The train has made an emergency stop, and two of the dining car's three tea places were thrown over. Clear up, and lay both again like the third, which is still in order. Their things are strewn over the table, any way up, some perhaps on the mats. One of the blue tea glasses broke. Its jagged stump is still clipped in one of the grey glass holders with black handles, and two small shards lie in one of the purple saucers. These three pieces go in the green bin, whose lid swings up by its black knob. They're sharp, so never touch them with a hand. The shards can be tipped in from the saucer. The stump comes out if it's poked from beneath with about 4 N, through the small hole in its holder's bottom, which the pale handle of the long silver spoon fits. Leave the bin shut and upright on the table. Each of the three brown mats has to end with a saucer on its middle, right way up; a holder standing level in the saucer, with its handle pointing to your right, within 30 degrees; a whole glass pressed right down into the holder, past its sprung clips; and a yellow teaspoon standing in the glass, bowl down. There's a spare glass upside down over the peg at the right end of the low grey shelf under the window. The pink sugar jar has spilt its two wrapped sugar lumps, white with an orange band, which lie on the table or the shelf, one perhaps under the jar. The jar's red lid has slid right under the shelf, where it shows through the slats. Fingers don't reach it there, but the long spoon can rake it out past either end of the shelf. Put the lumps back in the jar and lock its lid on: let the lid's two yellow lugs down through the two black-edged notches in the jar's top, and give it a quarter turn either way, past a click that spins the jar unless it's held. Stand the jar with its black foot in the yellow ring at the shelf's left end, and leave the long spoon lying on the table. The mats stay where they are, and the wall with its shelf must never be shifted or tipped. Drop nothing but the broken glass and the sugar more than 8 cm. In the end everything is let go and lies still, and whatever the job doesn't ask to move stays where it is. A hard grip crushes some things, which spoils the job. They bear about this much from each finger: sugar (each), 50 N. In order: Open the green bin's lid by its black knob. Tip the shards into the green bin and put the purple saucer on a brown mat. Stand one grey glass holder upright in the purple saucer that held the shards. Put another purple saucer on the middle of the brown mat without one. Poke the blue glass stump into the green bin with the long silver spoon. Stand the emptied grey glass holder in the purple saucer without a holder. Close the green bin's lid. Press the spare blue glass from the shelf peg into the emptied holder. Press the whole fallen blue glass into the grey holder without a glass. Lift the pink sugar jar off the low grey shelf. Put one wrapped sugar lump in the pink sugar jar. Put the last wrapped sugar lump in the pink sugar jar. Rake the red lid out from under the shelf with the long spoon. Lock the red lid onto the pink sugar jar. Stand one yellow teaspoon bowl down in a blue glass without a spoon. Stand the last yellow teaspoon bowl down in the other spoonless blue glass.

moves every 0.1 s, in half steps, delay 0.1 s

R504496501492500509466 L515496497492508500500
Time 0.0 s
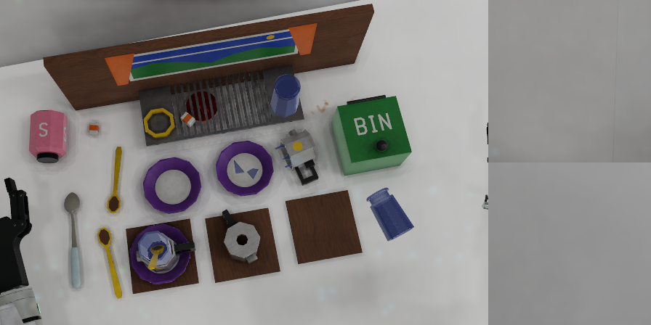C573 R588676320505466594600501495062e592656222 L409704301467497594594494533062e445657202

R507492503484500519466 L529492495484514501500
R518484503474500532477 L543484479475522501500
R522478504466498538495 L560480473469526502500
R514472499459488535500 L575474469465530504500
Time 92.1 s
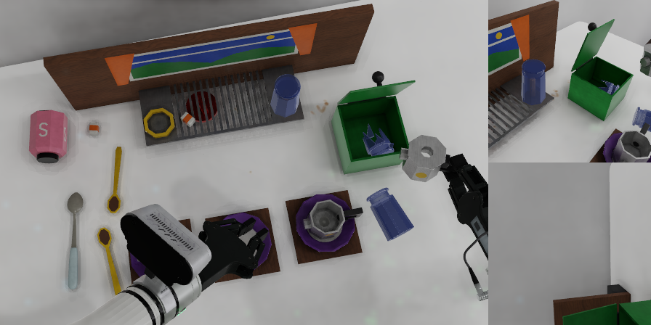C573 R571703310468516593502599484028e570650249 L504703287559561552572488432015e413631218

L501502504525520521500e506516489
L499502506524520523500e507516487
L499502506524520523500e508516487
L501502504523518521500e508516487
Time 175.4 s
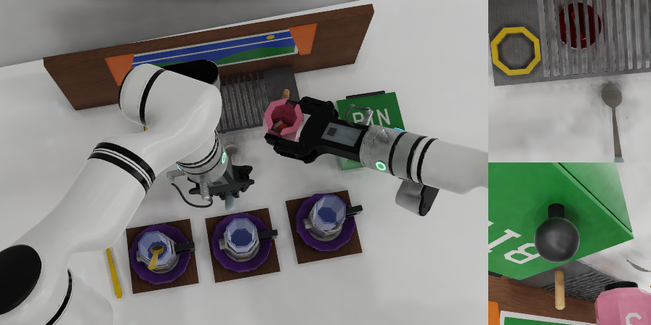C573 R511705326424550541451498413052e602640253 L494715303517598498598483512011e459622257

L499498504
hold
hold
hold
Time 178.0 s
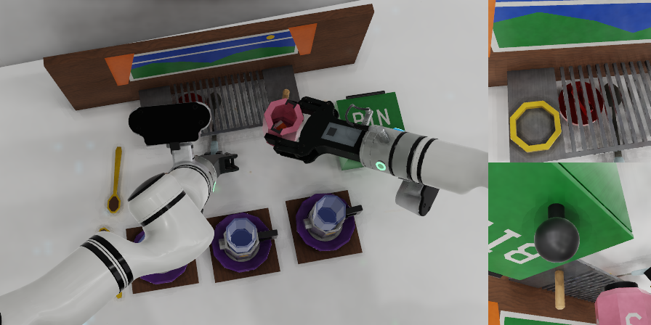C573 R511705326424550541451498413052e602640253 L487727320511588546599486504011e444636245

L446504494499494506490
L447504492499496506490
L447504492499496508490
L445504490499494508490
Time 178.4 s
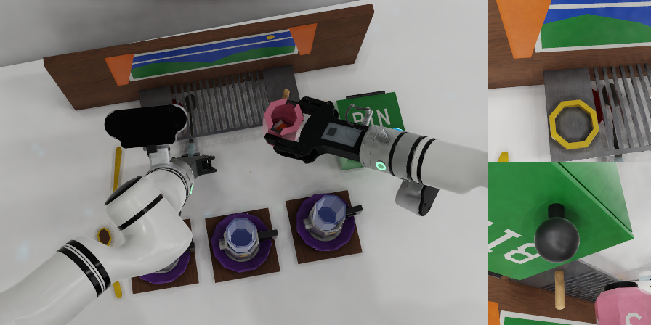C573 R511705326424550541451498413052e602640253 L477728319506589546599489507011e440635244

L447502490499494506490
L445504490499496508490
L443504489499496508490
L447502490499496508490
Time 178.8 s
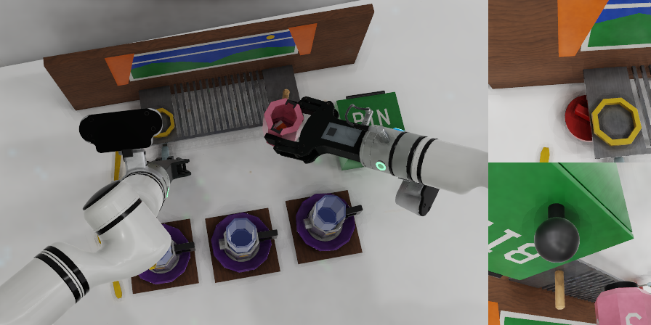C573 R511705326424550541451498413052e602640253 L467728318501589546599494510011e435634242

L445502490499496508490
L451502489499496506490
L456504488497498506490
L463504489
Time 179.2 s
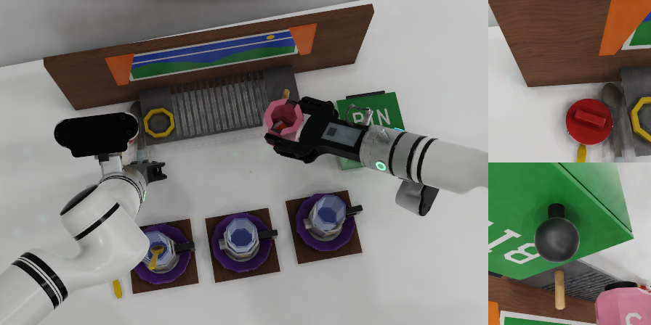C573 R511705326424550541451498413052e602640253 L458728317496589545599498512011e432634240

L471502493499498504490e490506486
L495498485e494510487
L519494473
L522478471
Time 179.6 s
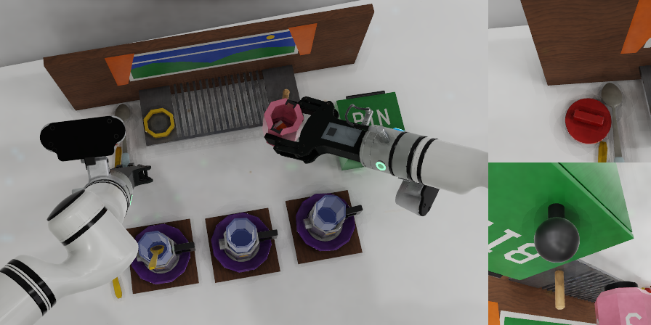C573 R511705326424550541451498413052e602640253 L454727315494589545599500513011e429634238

L507466475
L493468484
L492476488
L495488493
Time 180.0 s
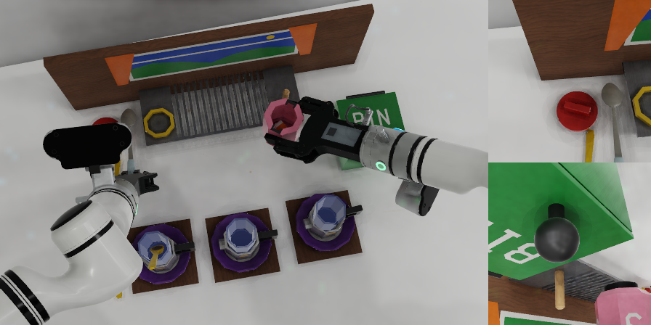C573 R511705326424550541451498413052e602640253 L457721311494589545599500512011e427632237

L497498495
L499502496
hold
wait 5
L485492495
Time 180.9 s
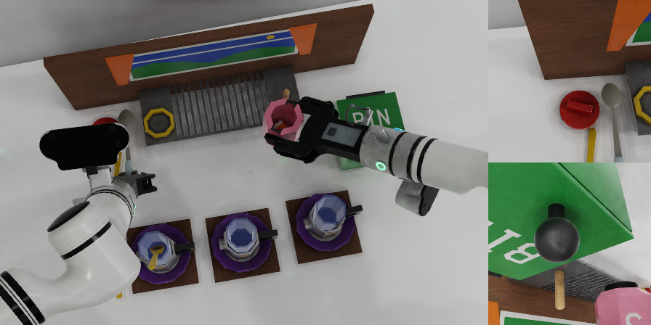C573 R511705326424550541451498413052e602640253 L456720310494589545599500513011e425632236

L469486492502498500490
L441478489504496501490
L428476484504496501490
L415480484504494501490
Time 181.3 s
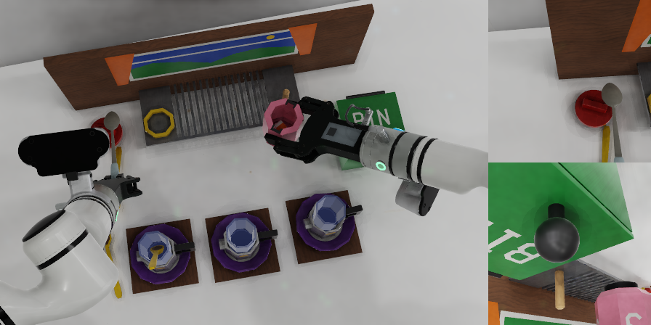C573 R511705326424550541451498413052e602640253 L449717308494589546599500514011e420630232

L414484482506496501490
L412498480506496501490
L410510479504496503490
L424534484504496503490
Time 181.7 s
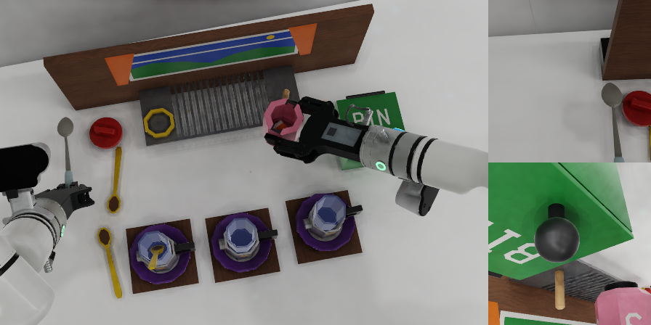C573 R511705326424550541451498413052e602640253 L433716304492587549599500516011e412626223

L439554487504496501490e501528462
L470562488e515538476
L493556495
L506544501
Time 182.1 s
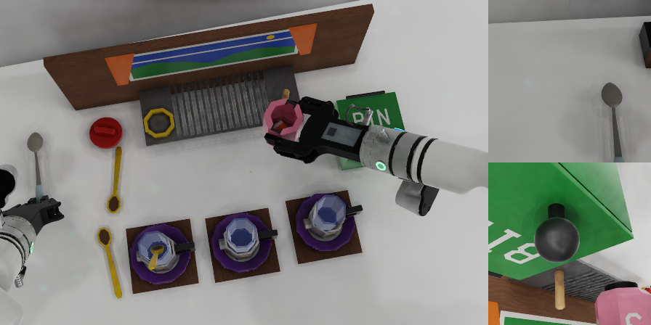C573 R511705326424550541451498413052e602640253 L422726302490586550598500519011e411630217

L506534501
L506518503500500500514
L504506503500500500511
L502500502500500500508
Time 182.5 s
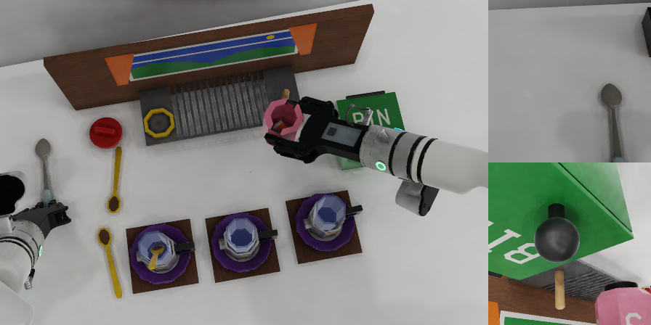C573 R511705326424550541451498413052e602640253 L423731301490586550598500519016e414633217

hold
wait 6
R494496491504488499490 L501484496
R485492481509476498490 L501470492
R473484471513466498490 L498450487502500500524
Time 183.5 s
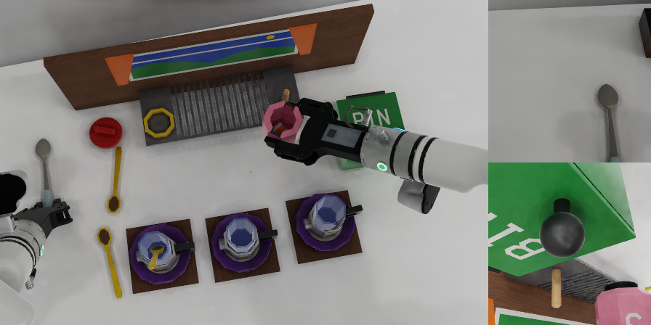C573 R510705324422550538457501410052e602640253 L424729301491586550598500519021e413632217

R463482458517458497490 L495440481500500500524
R459480456517456495490 L508426500500508502515
R459480458517456495490 L520420522500514502500
R469482470513464496490 L540432560502522500500
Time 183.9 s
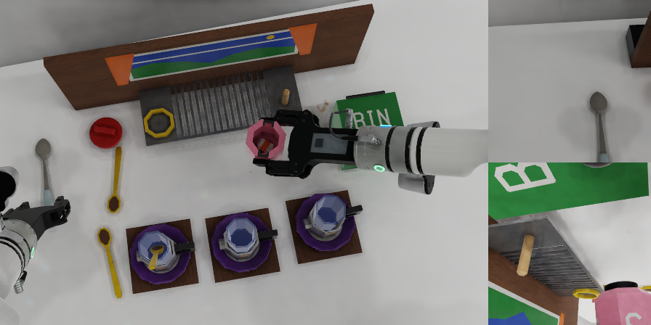C573 R504702316415549519486514402052e598638258 L426717300493587550599500515044e409625217

R480488478509472498490 L548450582502526502500
R490494490506486499490 L558464594502528500500
R494496499 L563472597500528498500
L554496583500522498500
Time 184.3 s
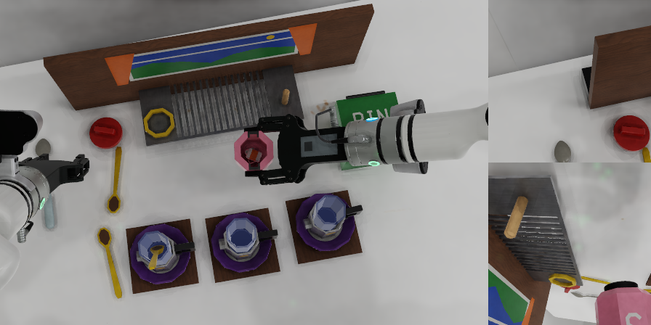C573 R500700312414550508502520402052e593636262 L436708315501587550600501496044e412619229

L547512574502518498500e551520552
L531530542500510498500e541528532
L522534522
L509522508
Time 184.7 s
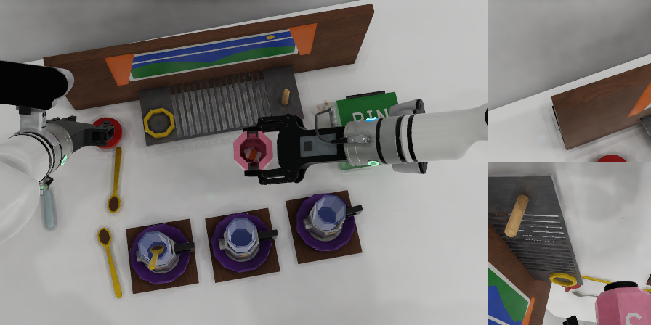C573 R500700313414550508502520402052e593636262 L443711328507586550599500486044e419621239

L506506503
hold
hold
hold
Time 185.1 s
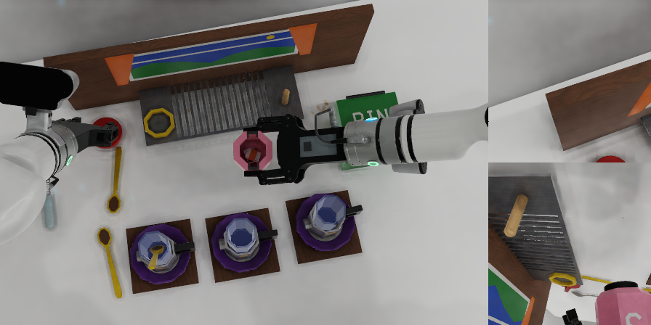C573 R500700312414550508502520402052e593636262 L443713328507587550599500486044e421622240

L501512504500502500500
L500526508
L504538509
L508544512
L510542510
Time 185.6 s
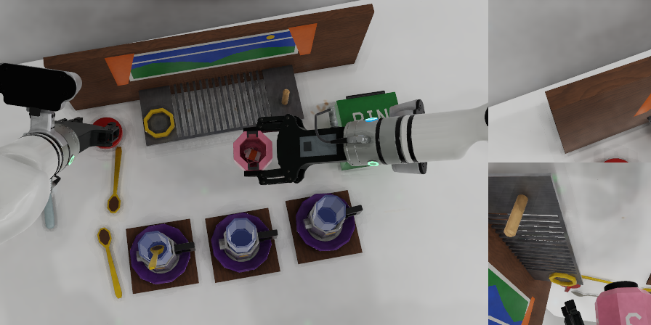C573 R500700312414550508502520402052e593636262 L443719330507587550599501485044e425625241

L511536508
L509524508
L507518507
L505508505500502500486
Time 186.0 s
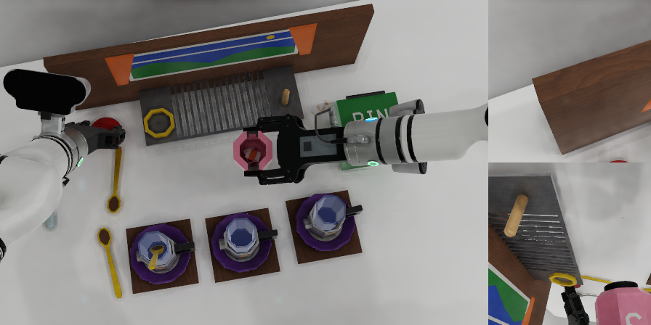C573 R500700312414550508502520402052e593636262 L444725331507587549599500485044e430629243

L504504503500502500486
L502500502500500498491
hold
L502500500500500500468
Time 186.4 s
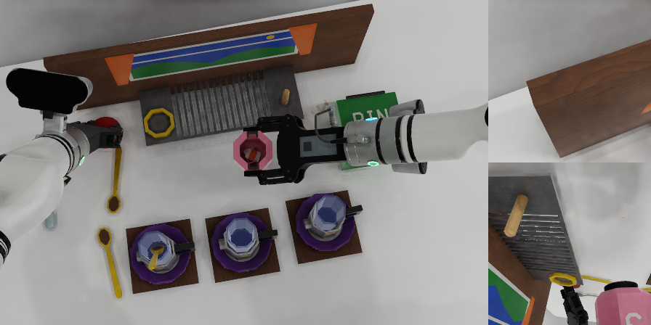C573 R500700312414550508502520402052e593636262 L444726332508587549599500484032e432629243

L500502500500500500468
L500502500500500500469
L500500500500500500469
L500500498500500500470
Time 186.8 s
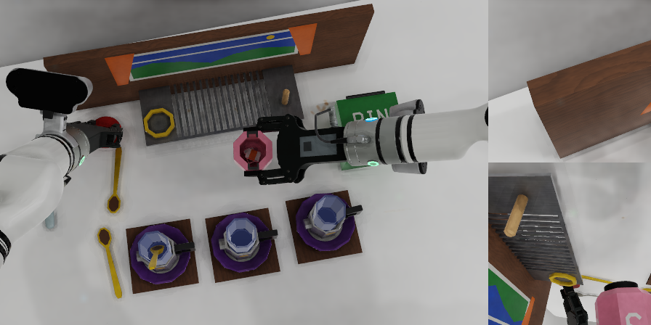C573 R500700312414550508502520402052e593636262 L444726332508587549599500484031e432630243

hold
hold
L496500499
hold
hold
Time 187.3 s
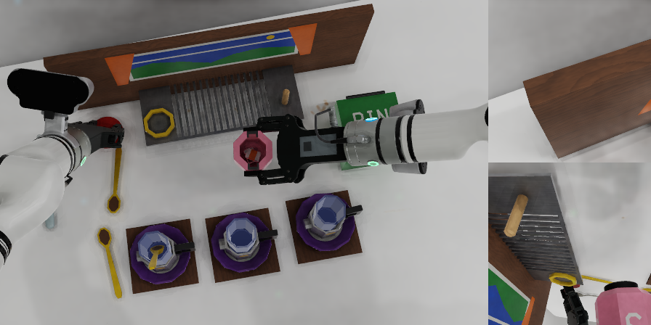C573 R500700312414550508502520402052e593636262 L444726332508587549599500484031e431629243

hold
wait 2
L500482500
L500464500
L506440499502510502490
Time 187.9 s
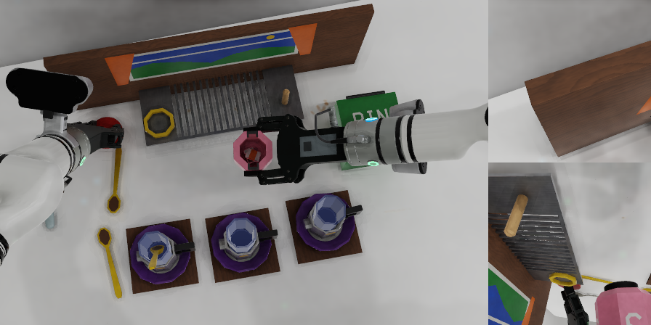C573 R500700312414550508502520402052e593636262 L445724332508587549599499484031e430628243

L513428494504520503490
L528424489506528503490
L538428481505532505490
L553432477505536505490
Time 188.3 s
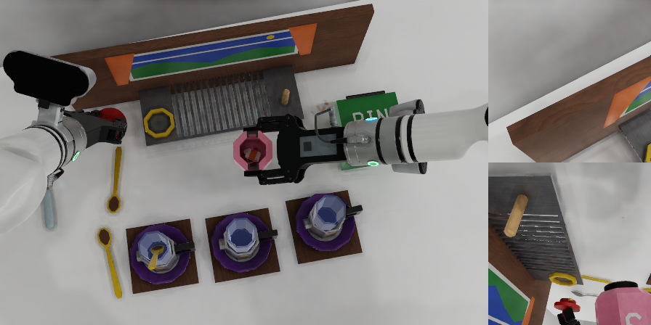C573 R500700312414550508502520402052e593636262 L450710330515586549595502468031e422621241

L555436476506538503490
L559440477507540503490
L561442477507540503490
L566446474506540503490
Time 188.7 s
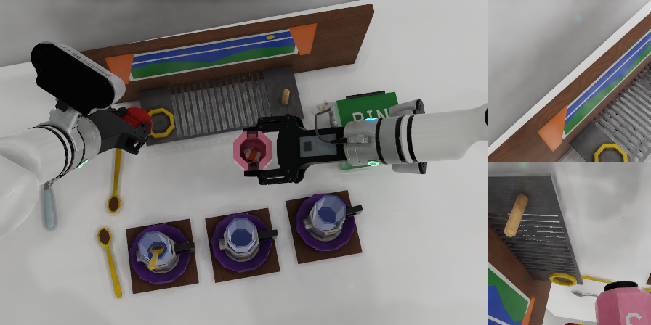C573 R500700312414550508502520402052e593636262 L462698324526584547582507443031e417615239

L568444474506540503490
L570448472507542503490
L572450473507544503490
L575456471507544503490
